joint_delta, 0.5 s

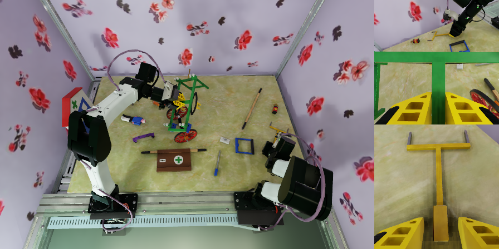R joints -25 75 7 25 1 1, 245 -434 12, 65 -36 -67, -48 -88 0, 36. L joints -22 110 92 -39 63 73, 364 9 229, -8 -92 -38, -93 21 -30, 12. Camera -106 -5 847, 50 -1 -86, -1 -100 0

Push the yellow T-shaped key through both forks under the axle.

R500500503495499499464 L500500500500500500488
